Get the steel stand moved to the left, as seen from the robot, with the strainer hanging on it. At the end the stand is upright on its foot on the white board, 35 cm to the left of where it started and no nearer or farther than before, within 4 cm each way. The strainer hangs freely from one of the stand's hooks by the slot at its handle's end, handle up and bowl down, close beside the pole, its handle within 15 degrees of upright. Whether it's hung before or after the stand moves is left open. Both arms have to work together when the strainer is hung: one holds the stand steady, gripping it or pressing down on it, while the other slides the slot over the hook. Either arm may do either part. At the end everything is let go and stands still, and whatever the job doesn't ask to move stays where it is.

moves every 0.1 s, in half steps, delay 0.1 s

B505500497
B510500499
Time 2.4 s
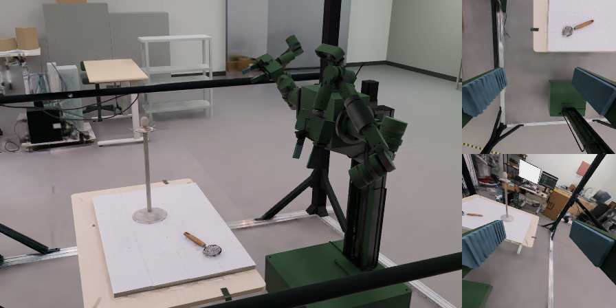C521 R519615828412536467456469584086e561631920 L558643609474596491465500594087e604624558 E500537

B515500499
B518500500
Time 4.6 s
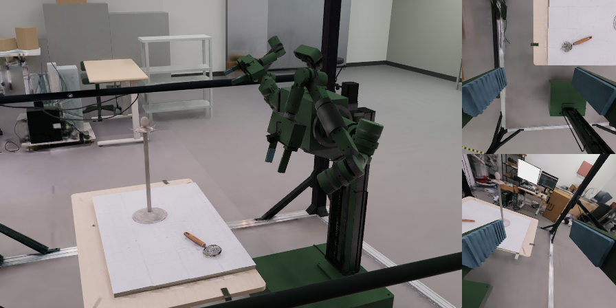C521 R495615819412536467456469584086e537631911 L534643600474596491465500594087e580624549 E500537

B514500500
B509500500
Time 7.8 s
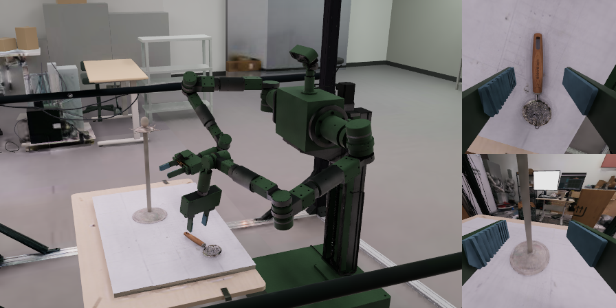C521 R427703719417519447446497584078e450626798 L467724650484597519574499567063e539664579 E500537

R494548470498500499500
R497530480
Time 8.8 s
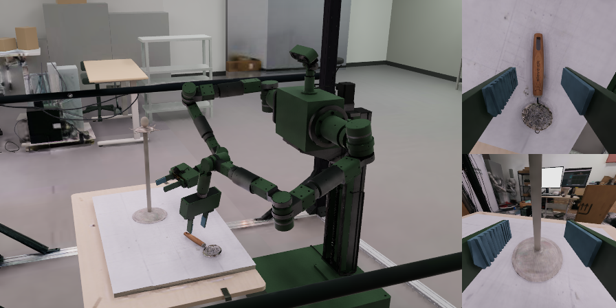C521 R423710712418518446445499583067e450634794 L466727650483597520575499567056e539665580 E500537

R460502464500500500485 L489538511500500500490
R467504473500500500490 L492532510500500500492
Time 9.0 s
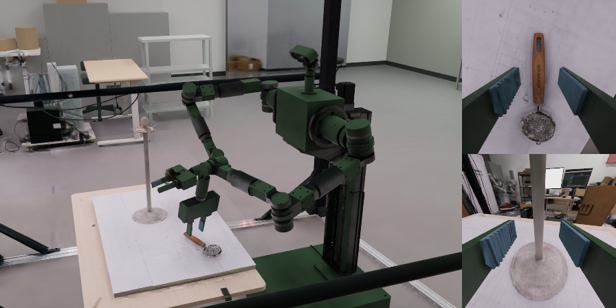C521 R419710707418517446445499583054e450634793 L465731652483597520575499566049e538667581 E500537

R472504479500500500488 L493528508500500500490
R472506479500500500490 L495526507500500500492
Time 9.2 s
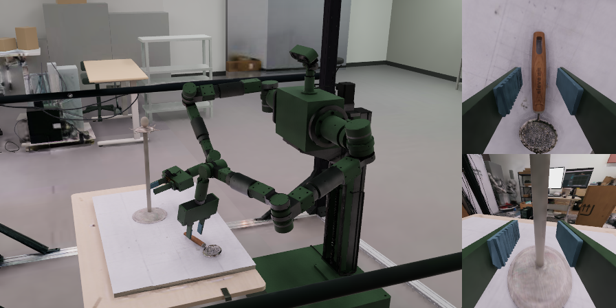C521 R415710705418517446445499583046e450634792 L464734652483597520575499566044e538669583 E500537

R476506485500500500490 L496522505500500500493
R481504489500500500493 L497520503500500500494
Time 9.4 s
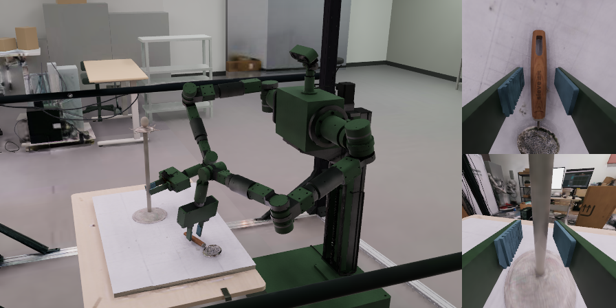C521 R412710703418517446445499583039e450634791 L463737653483597520575499566040e538670583 E500537

R490502492500500500463 L499510504500500500461
R497500497500500500465 L499502502500500500462
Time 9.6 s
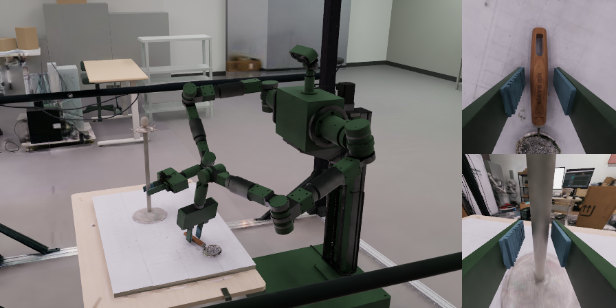C521 R410711702418517446445498583028e451634791 L463739653483597520575499566030e538671584 E500537

R500500500500500500481 L500500500500500500478
R500500500500500500484 L500500500500500500478
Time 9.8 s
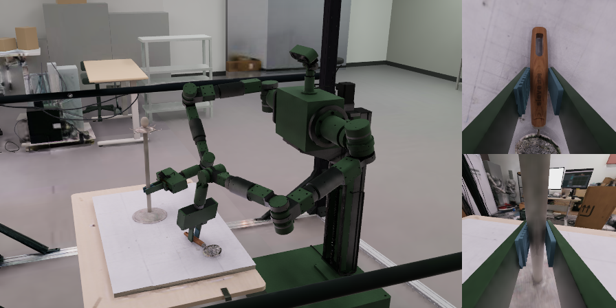C521 R410711702417517446445498584017e451634791 L463739654483597520575499566022e538671584 E500537

R500502500500500500484 L500500500500500500478
R500500500500500500484
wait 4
R503490497 L501492498
R503480493 L502484494
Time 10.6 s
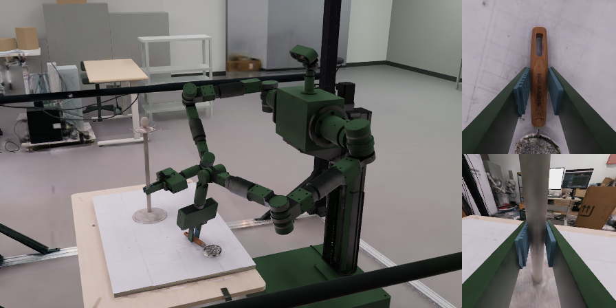C521 R410711702417517446445498584018e451634790 L463739654483597520575499566022e538671584 E500537

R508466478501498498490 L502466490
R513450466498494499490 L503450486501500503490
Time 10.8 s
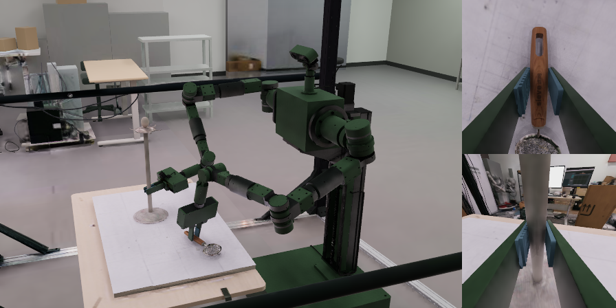C521 R411710701418519446445499583017e451632790 L463737653484597520575499566022e538670584 E500537

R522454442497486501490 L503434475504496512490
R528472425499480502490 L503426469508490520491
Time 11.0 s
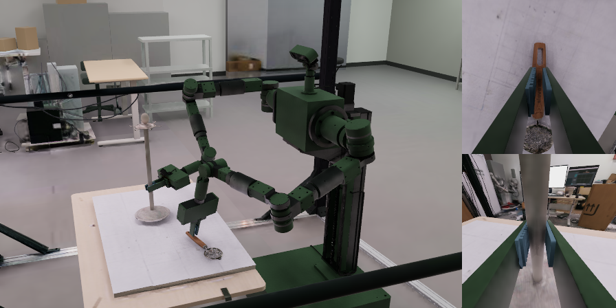C521 R414704695421519442441500580017e452628788 L464729651480596521575501566000e540667579 E500537

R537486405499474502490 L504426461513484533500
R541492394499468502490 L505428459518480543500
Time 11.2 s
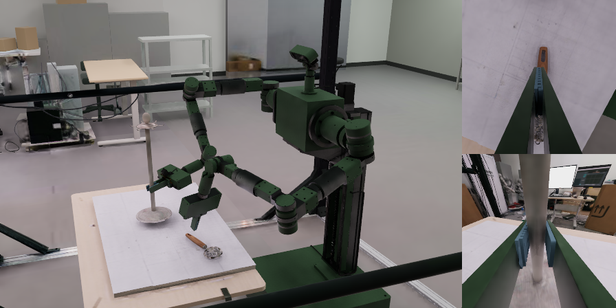C521 R417703688425519436435500576017e452627786 L464723649472593523572505569000e544667575 E500537

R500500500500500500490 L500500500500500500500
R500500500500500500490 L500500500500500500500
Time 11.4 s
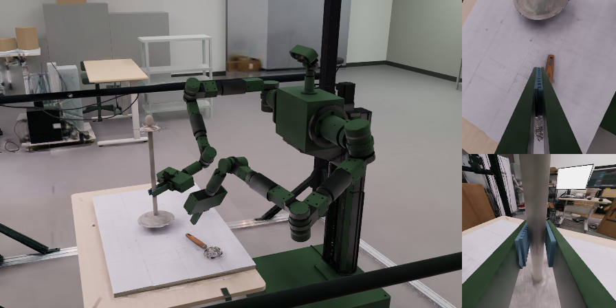C521 R421703679431519430429501570017e453627784 L464718645461589525567509573000e551668569 E500537

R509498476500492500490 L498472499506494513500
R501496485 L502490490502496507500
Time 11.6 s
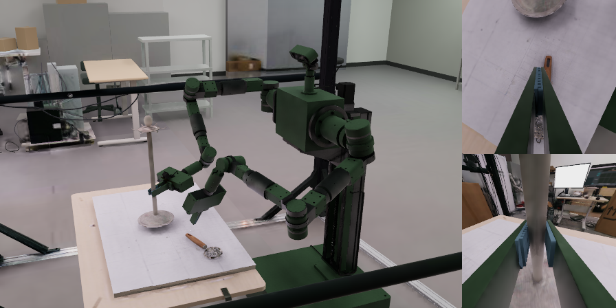C521 R420704680431519431429500571017e453628784 L464717646460588526568509573000e550667569 E500537

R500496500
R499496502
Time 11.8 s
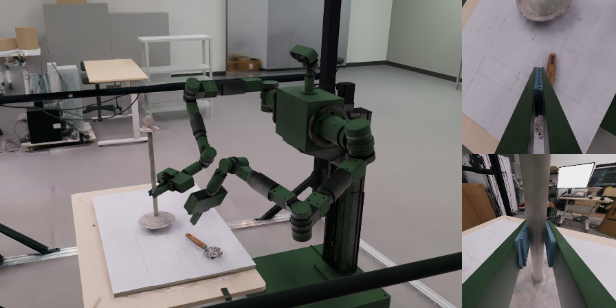C521 R421703678432519429428501569017e453627783 L464716644458587525566510574000e552668568 E500537

hold
hold
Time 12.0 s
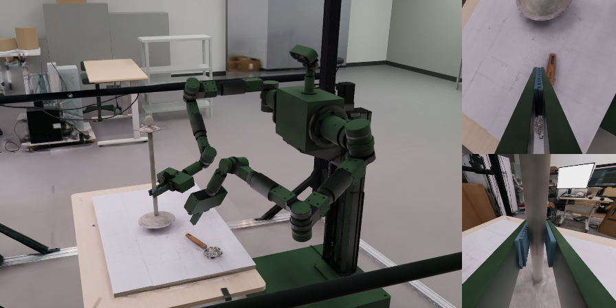C521 R421703678432519429428501569017e453627783 L464716644458587525566510574000e552668568 E500537

hold
L501506503500502496540
L503512503496506492540
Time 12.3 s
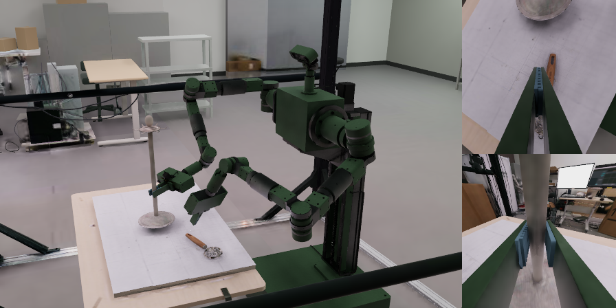C521 R421703678432519429428501569017e453627783 L464717645459588526566509574011e552668568 E500537

L505522508493510485538
L508532512491512478519
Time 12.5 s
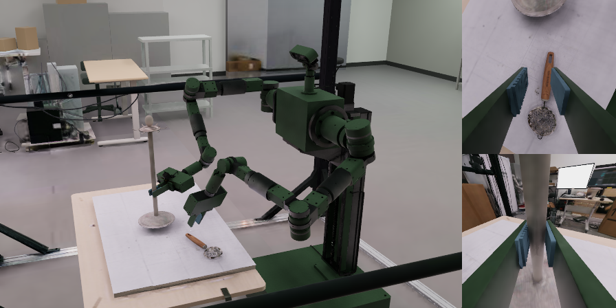C521 R421703678432519429428501569017e453627783 L465718645463589525569508572038e550667569 E500537

L510536514491512478500
L510536512491514478500
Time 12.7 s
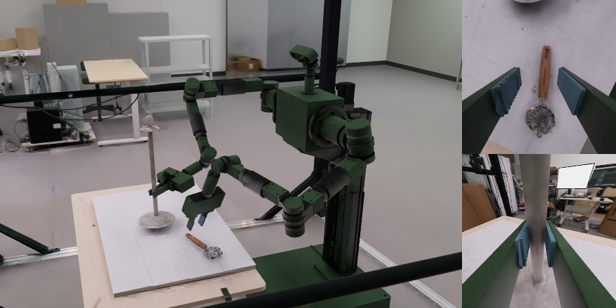C521 R421703678432519429428501569017e453627783 L466722647472593524572504569048e546666572 E500537

L506540513492510482500
L499544515493506489500
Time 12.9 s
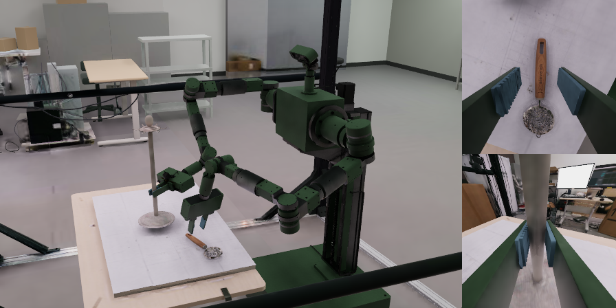C521 R421703678432519429428501569017e453627783 L466727648481596521576500565048e542665577 E500537

L496542511498504495500
L495536509
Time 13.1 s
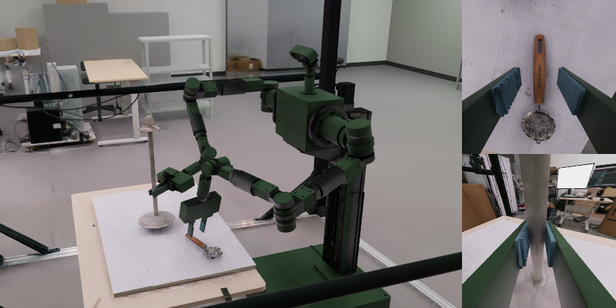C521 R421703678432519429428501569017e453627783 L466731649484597520577500564048e540665579 E500537

L495532507500500500492
L497530507500500500492
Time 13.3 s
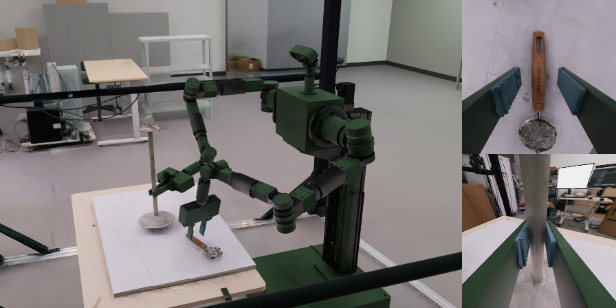C521 R421703678432519429428501569017e453627783 L466734650484597520577499564047e540667580 E500537

L498526506500500500493
L496522505500500500495
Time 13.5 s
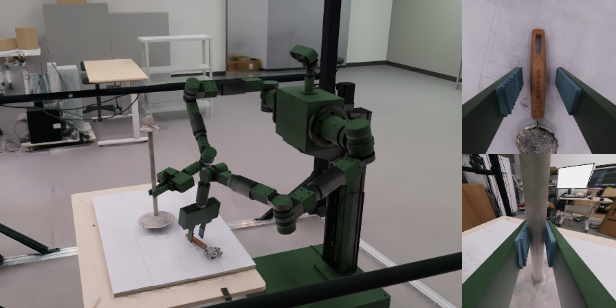C521 R421703678432519429428501569017e453627783 L465737650484597520577499564042e540669581 E500537

L497510501500500500460
L500502500500500500460
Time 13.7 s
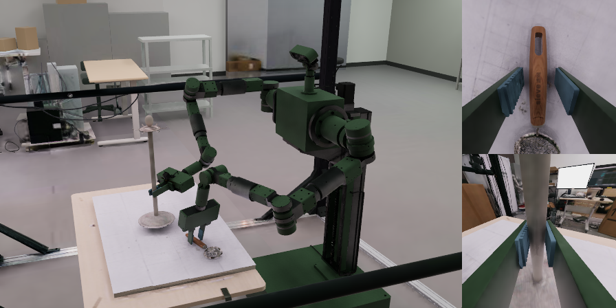C521 R421703678432519429428501569017e453627783 L465739651484597520577499564033e540669581 E500537

L500500500500500500474
L500500500500500500478
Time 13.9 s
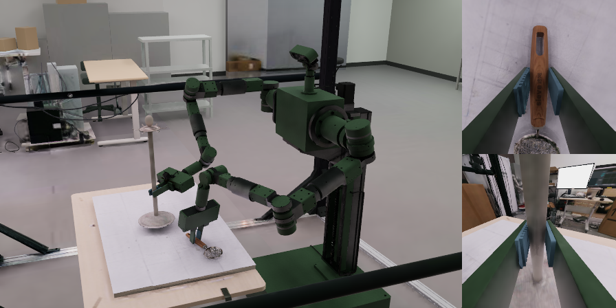C521 R421703678432519429428501569017e453627783 L465739651484597520577499564023e540670581 E500537

L500500500500500500478
L500500500500502500478
hold
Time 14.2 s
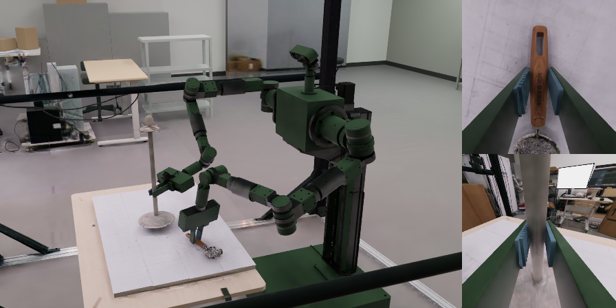C521 R421703678432519429428501569017e453627783 L465739651484597520577499564023e540670581 E500537

hold
hold
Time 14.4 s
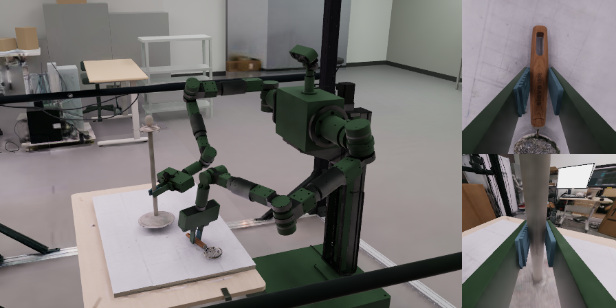C521 R421703678432519429428501569017e453627783 L465739651484597520577499564023e540669581 E500537

hold
L501492498
L501484496
R503500493500498500490 L502466490
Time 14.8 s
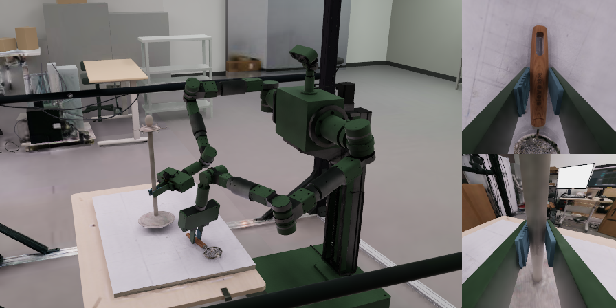C521 R421703678432519429428501569017e453627783 L465739651484597521577499564023e539669581 E500537

R506500483500496500490 L503450486502498501490
R513500466500490500490 L502434477504494512490
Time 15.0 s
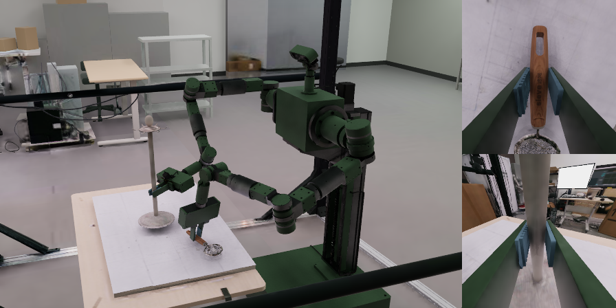C521 R421703677432519429428501569017e453627783 L465735650484597521577499563023e540667580 E500537

R521500450500484500490 L502426471507490522490
R528500431499478502490 L502426465513484533490
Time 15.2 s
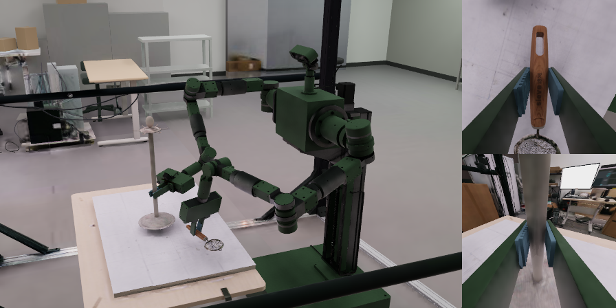C521 R423703672437519425424500565017e454628781 L466725647476594523575503566023e544666574 E500537

R533500416499476502490 L502428460518480543490
R538500408500474500490 L504432459521478546490
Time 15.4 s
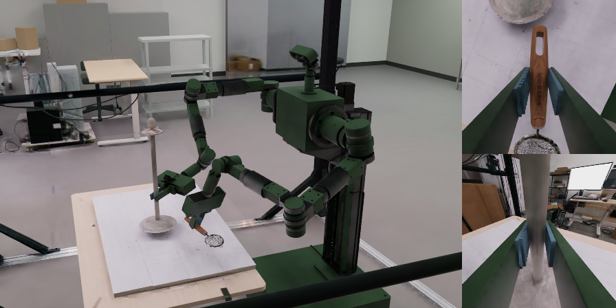C521 R425703666442518421419500559017e454628779 L465719645464590526570508570023e550666569 E500537

R540500404500470500490 L506434460523478547490
R540500404501470503490 L507432458523480547490
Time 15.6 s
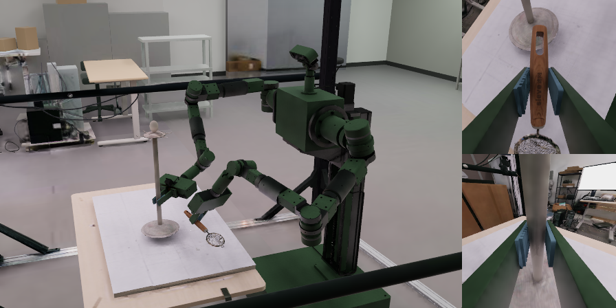C521 R430703653453518414412500548017e456630775 L466709640443576530560514579022e565672561 E500537

R539500406501472503490 L509434459523482547490
R541500406500472500490 L508434460525482548490
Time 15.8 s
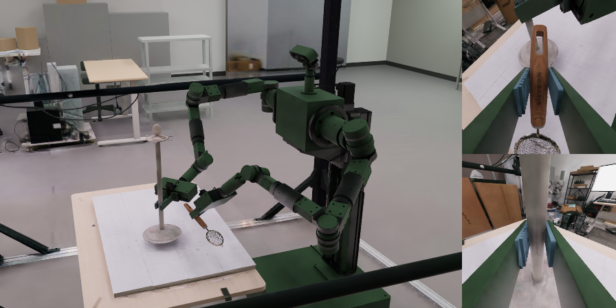C521 R434703643462518409408499538017e458633771 L466701636428562532552517584022e577677557 E500537

R538500408500472500490 L508436460528484546490
R534502419500476500490 L508438460528486546490
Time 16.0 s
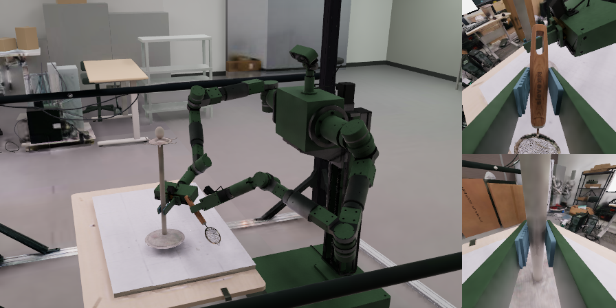C521 R437702636469518406405499531017e459635768 L466695633419549532545517588022e586682556 E500537

R531502428500478500490 L510438461528486545490
R525512443500484500490e512570490 L511438464528488545490
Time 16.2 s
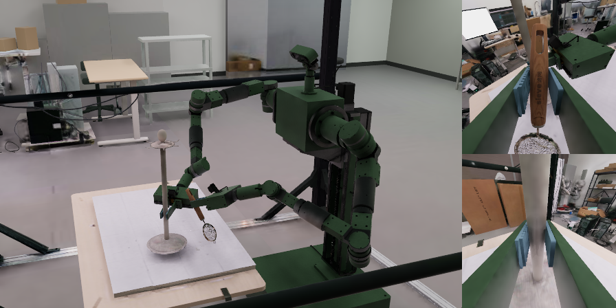C521 R442702626480517404402500520017e461642765 L467685627408525531535514593022e600692560 E500537

R519524456501490503490e513580494 L509438463529490547490
R510532472 L510448467527492542490
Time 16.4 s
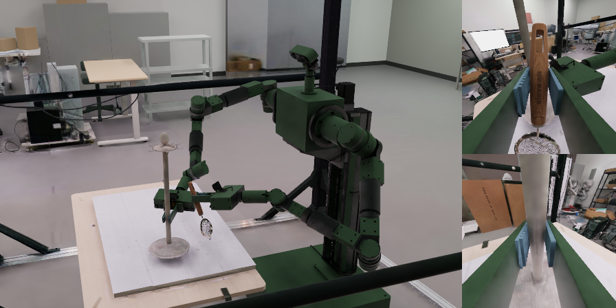C521 R444704621483517403401499517017e462647764 L468679624405510530531511594022e606700565 E500537

R507536481 L509452471525494537490
R506528489 L506460479519496529490
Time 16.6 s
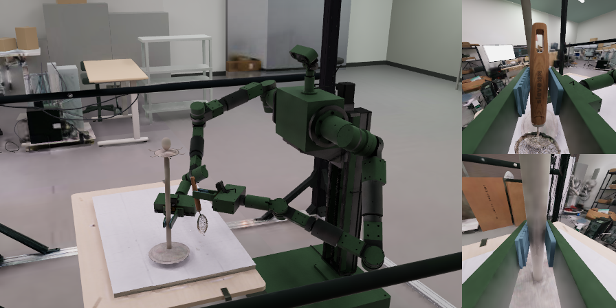C521 R444707619484518403401498516017e464653763 L469674620404493527527506596022e612710574 E500537

R504520495e509544505 L504470482515496523490
R503516497e507542511 L502478488511496515490
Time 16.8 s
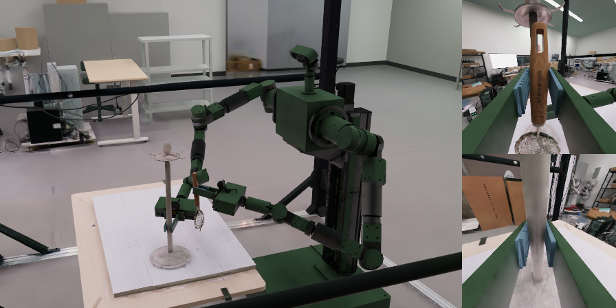C521 R445710617484518403401498516017e465658762 L469668618405479524525502597022e614717583 E500537

R500516500 L502488494507498509490
R500514500 L501494496
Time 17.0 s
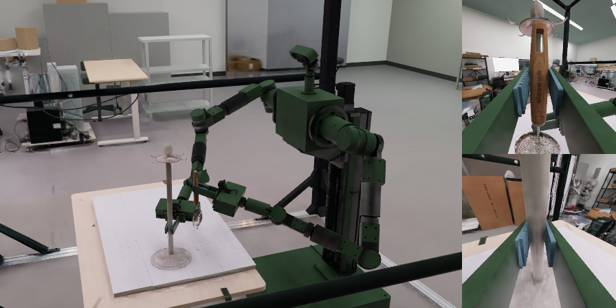C521 R446711617484517403401498515017e466661763 L470667617406475523524500597022e614719587 E500537

R500514500
R502510501
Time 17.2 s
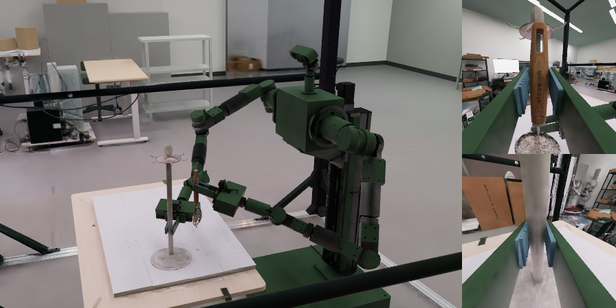C521 R445711617484516403401498516018e466663763 L470667617406475523524499597022e614720588 E500537

R502504501
Re500510504
